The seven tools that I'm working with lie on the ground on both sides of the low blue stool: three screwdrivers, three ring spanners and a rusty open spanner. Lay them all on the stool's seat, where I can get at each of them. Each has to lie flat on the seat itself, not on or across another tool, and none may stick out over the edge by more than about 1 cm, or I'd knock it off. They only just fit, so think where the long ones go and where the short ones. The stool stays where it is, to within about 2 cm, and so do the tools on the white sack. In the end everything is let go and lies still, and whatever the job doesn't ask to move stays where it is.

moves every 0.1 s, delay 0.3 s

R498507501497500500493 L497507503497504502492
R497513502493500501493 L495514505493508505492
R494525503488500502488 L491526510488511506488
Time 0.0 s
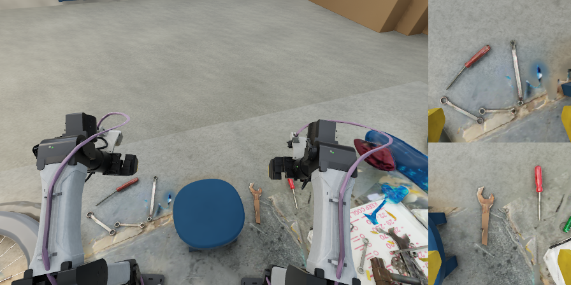C549 R565639340499589545600503496094 L428637347499588547600502497095

R492535504484501503491 L489535512484513506492
R491540502482501503488 L486539511482515506488
R491540501481501502492 L485539510482515505492
R491539500482502502489 L485538508483516504488
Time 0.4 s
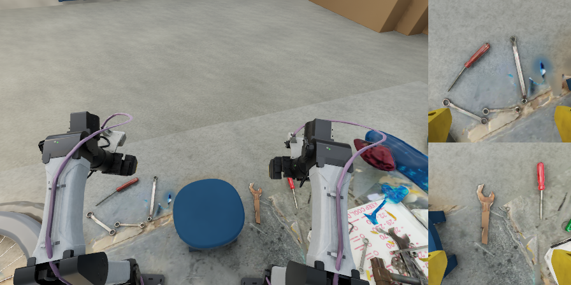C549 R565643341499592540600503496082 L427642349500591541599505490082

R490539500483502501492 L486537507484517503492
R490540499485502501488 L486536508485517503488
R491539501487502500492 L486536509487517503491
R492539502489502499492 L486535510489517502491
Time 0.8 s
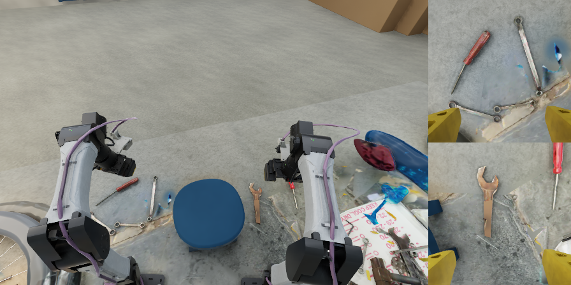C549 R562655343496597523600505496068 L422655354501597524597506475066

R492538504491502499495 L485535511491517502500
R492538505493502499500 L484535512493517502500
R492538505494502499500 L485537512493517502500
R492538506495502498500 L485539512494517501500
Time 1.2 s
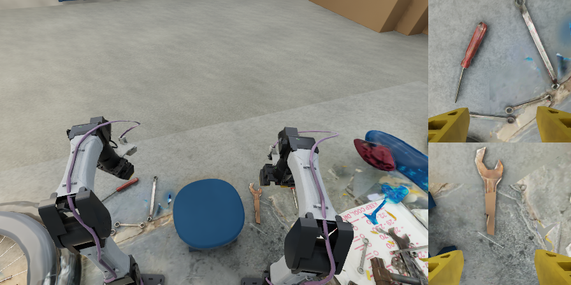C549 R559667344495599511600505495056 L418668358502599511592503460053

R491539506496502498500 L485541511494517501500
R491539506497502498500 L485541511495516501500
R492539506497502498500 L485540511496516501500
R493538507497502498500 L486541511496517501500
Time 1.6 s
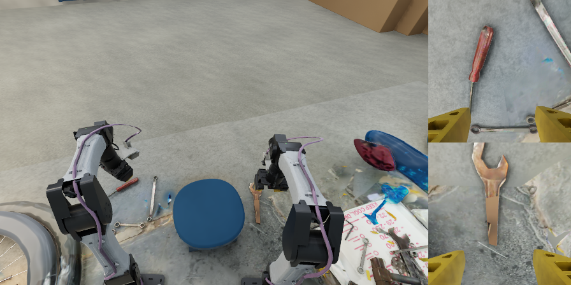C549 R556679346496600505600504494055 L414679363501600506584502446052

R494539507497502498500 L487542510496517501500
R495537504497502498500 L490541507496517501500
R496533502497502498500 L492537503496516500500
R498522501498501498500 L495526500496512500500
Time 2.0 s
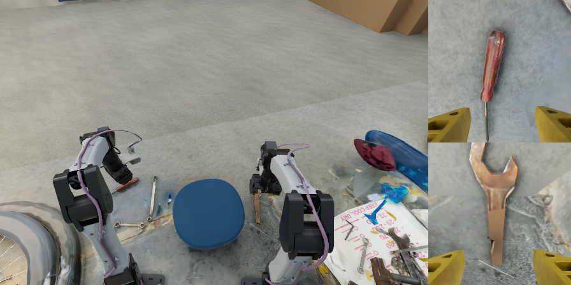C549 R553693348497600502600503493055 L409693368500600503574502432052

R499519500 L497522498497508500500
R499518498 L498521496497504500500
R499520495497501499500 L500521493496502499500
R499519494497501499500 L500520493496501499500
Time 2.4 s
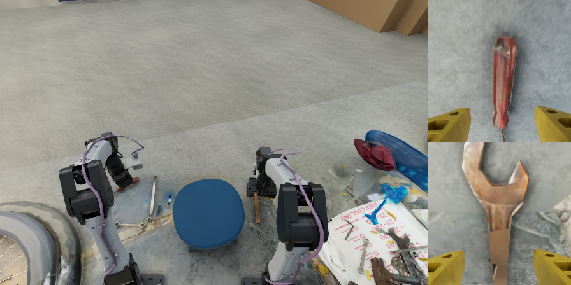C549 R552700350498600501600502492055 L407701370499600502565502424052

R499516494497500499500 L501518494496501498500
R499514495497500499500 L501517493496501498500
R499514495497500499500 L501517493496501498500
R499514494496500499500 L501517492496501498500
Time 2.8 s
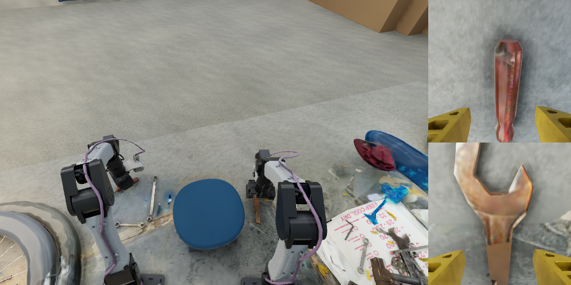C549 R552705350498600502600502491055 L407705371499600502564502423052

R499513492496500499500 L501516492496500498500
R499510493496500499500 L501512492496500498500
R499508492496500499500 L501510492495500498500
R499506493496500499500 L501508491495500498500
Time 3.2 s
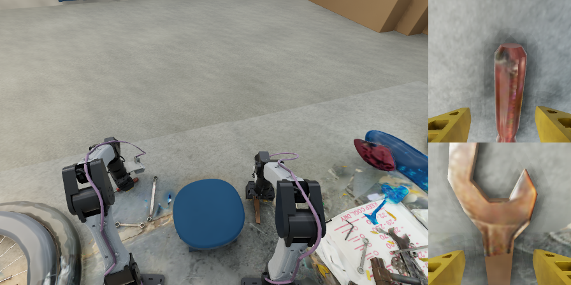C549 R552708350498600503600502491055 L407708371498600502563503423052

R499505492496500499500 L501507491495500498500
R499505491495500499500 L501506491496500498500
R499505491495500499500 L501506491496500498500
R499505491496500499500 L502506492496500498500
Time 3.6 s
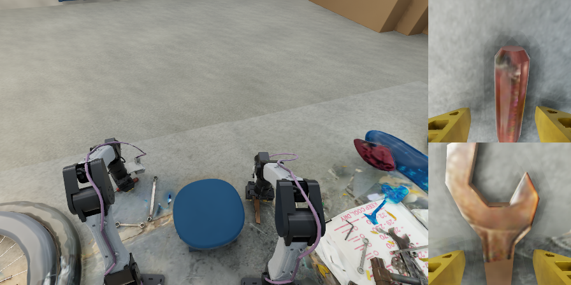C549 R552708351498600503600502491055 L407710371498600503563503422052

R499503492497500499500 L502505492496500498500
R500501494 L503503494497500499500
R500501495 L503503494497500499500
R500501495 L503503494497500499500
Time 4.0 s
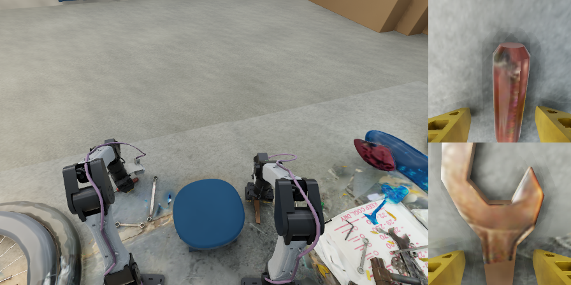C549 R552709350499600501600501491055 L406710370499600502563502423052

R500501495 L502503494497500499500
R500501495 L502503494497500499500
R500501495 L502502495
R500501495 L501502498
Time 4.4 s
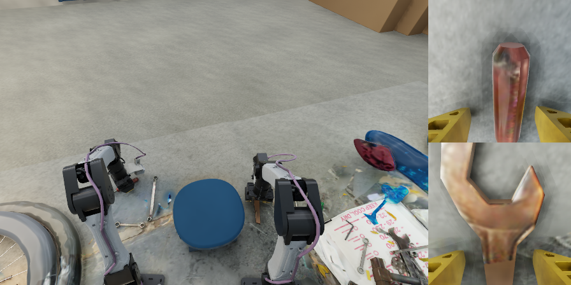C549 R552710350500600501600500491055 L406710370499600501563502423052

R500501496 L501502498
R500501496 L501502498
R500501497 L501502498
R500501497 L501502498
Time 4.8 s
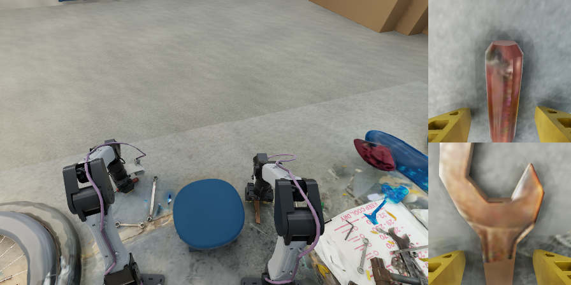C549 R552710350500600501600500491054 L407710369499600500563500423052

R500501497 L501502499
R500501497 L501502499
R500501497 L501502499
R500501497 L501502499
R500501498 L501502499
L501502499
L501502499
L501502499
L501502498
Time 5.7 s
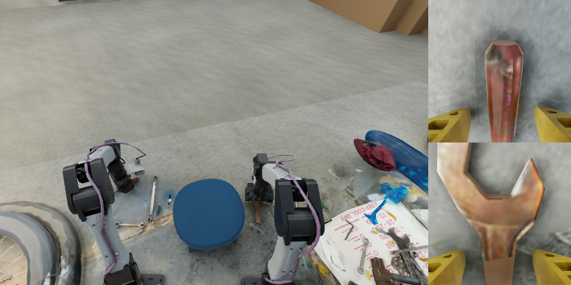C549 R552710349500600501600500491054 L407710369499600500563500423052

R500500499499500500460 L501502498499500499460
R500500499499500500460 L501502499499500499460
R500501502500500500464 L501499499499500499468
R501501504501500500478 L501499499500500499480
R500501504501500500478 L501499499500500499480
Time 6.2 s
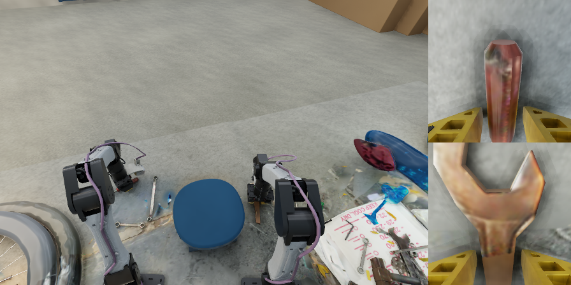C549 R552710348500600499600500491029 L406710369499600499563500423027

R500500504501500500478 L501499499499500499480
R500499504 L501491499
R501497504 L501483499
R500495504 L506469498500498500490
R500493504 L510456500503496501490
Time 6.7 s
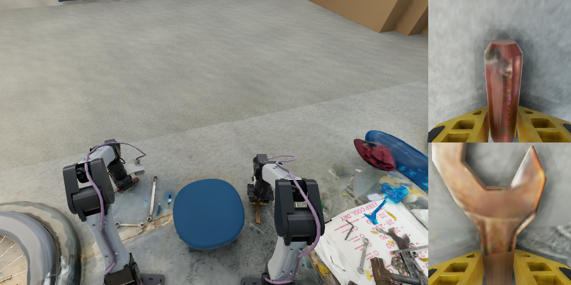C549 R552710348500600499600500491023 L407710369500600499563499423021

R500492504 L509452506506495502490
R500490504 L515445508510492503490
R500487504 L521440507512490504490
R500485505 L527439504512488504490
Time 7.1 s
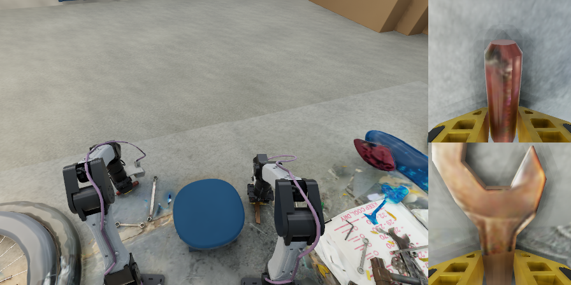C549 R552710348500600498600500491023 L409708363503599488565489425021

R500486508503500500490 L520451506512491503490
R500483511505500500490 L520455502510489503490
R500481513506500500490 L522456500509488502490
R500478514506500500490 L527452497509487503490
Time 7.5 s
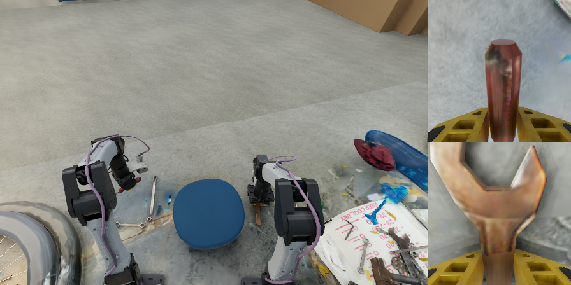C549 R552709345500600494600500491023 L417696362502600491569492429021

R500478516507500500490 L521456501511490503490
R500475519509500500490 L521454501511489503490
R500473520510499500490 L522454500511487502490
R500470521510499500490 L527450498511486502490
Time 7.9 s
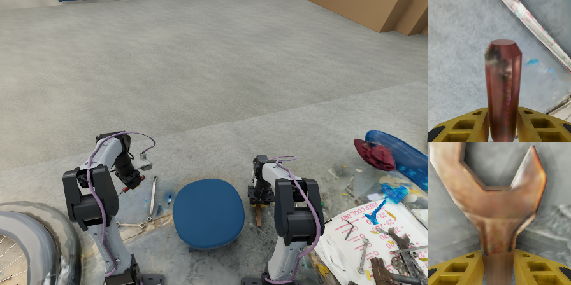C549 R552708344500600491600499491023 L423691359501599489575491434021

R500465521511499500490 L532446498512485502490
R500462521511499500490 L534445497513484502490
R500463520511499500490 L526452498513485502490
R500460519511499500490 L527457495512483501490
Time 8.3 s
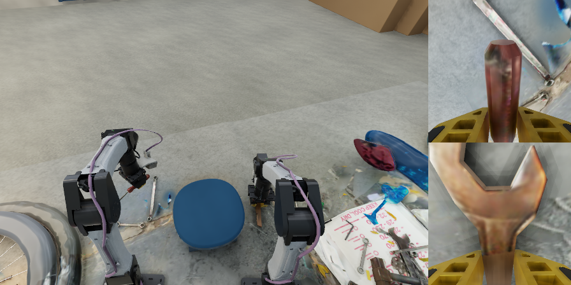C549 R552706344500599490600499491023 L431683355501599487581492441021

R500458518511499500490 L529460494511481501490
R500455518511498500490 L535462493512480501490
R500453517512498500490 L538463492513479501490
R500453516511498500490 L539466491513478500490
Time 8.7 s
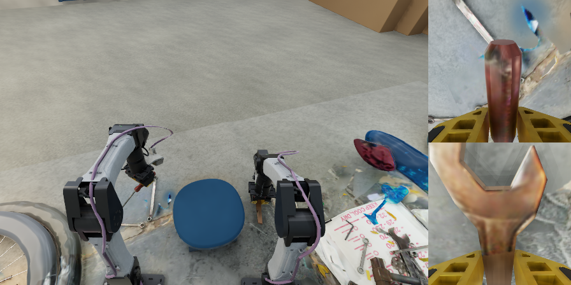C549 R552702344500599489600499491023 L440675351499599488587495451021

R500454514511498500490 L538469491513477499490
R500455514510497500490 L539474491513477499490
R500457512510497500490 L540478491513477499490
R500459512510497500490 L540480490512477498490
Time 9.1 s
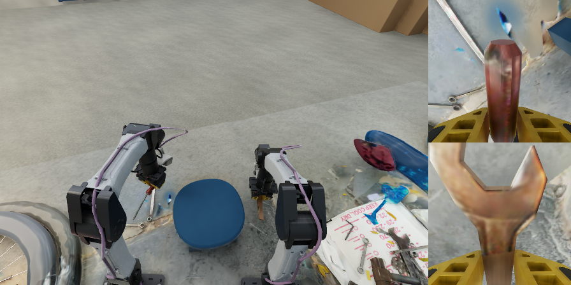C549 R552694346500600490600499491023 L452670346497599488593498464021

R500461512511497500490 L539482490512477498490
R500466512511498500490 L526483495511481497490
R500468512511498500490 L523484496511482497490
R500469512512498500490 L522484497511484497490
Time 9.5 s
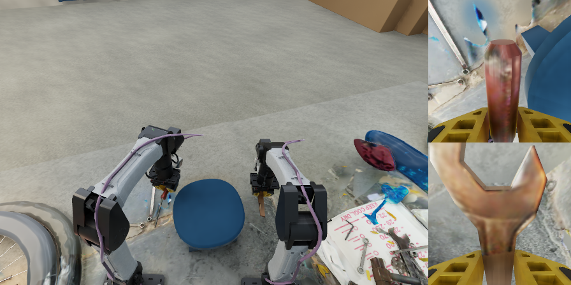C549 R552688346500599489600499492023 L465669341496599489598502480021

R500469513512498500490 L522484497511485497490
R500470514512498500490 L520484498511488496490
R500471515512498500490 L516484501511489496490
R500472514512498500490 L514484503511490496490
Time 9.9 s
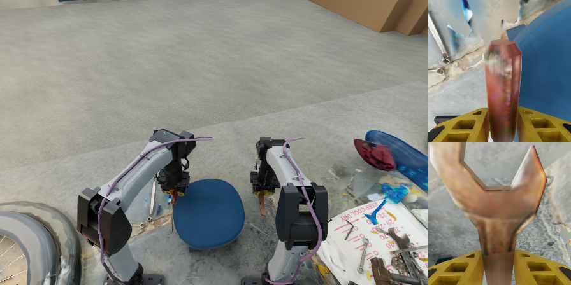C549 R552686345500599488600499492023 L473669337496599489600504494021

R500473514512497500490 L514484503511491496490
R500474514512498500490 L514484504511492495490
R500474514512498500490 L513484505511492495490
R500474514512498500490 L513485505511493495490
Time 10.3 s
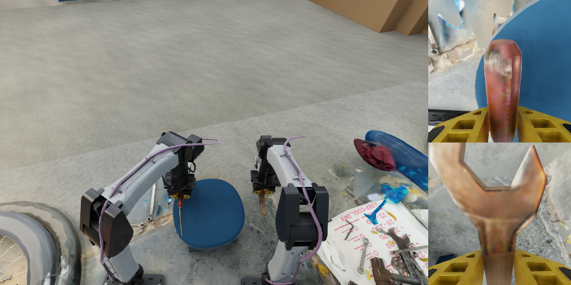C549 R552684345500599488600499493023 L477669334495599489600505502021

R500474514512498500490 L514485505511493495490
R500475514512498500490 L512485507511495495490
R500476515513498500490 L509485509511496495490
R500476514513498500490 L507485510511497494490
